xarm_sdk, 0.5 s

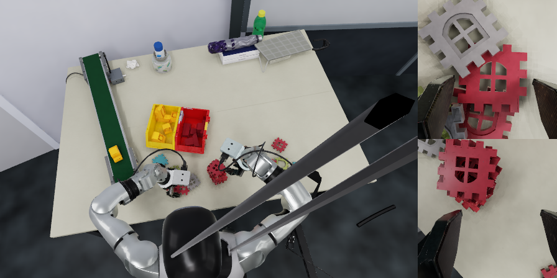R 300 -137 121, 28 41 -87, 82 -58 -1, 62. L 262 52 17, -8 -43 -90, -98 18 0, 63. Camera -29 -40 1004, 44 -3 -90, -9 -100 -1
right.set_servo_cartesian([299.5, -136.9, 120.7, -179.4, -29.5, 54.4])
right.set_gripper_position(646)
left.set_servo_cartesian([262.4, 52.3, 17.5, -180.0, -26.0, -100.2])
left.set_gripper_position(651)

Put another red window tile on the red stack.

right.set_servo_cartesian([317.0, -274.4, 57.9, -179.8, -10.3, 79.3])
right.set_gripper_position(656)
left.set_servo_cartesian([263.1, 53.4, 16.8, -179.8, -26.0, -100.3])
left.set_gripper_position(658)
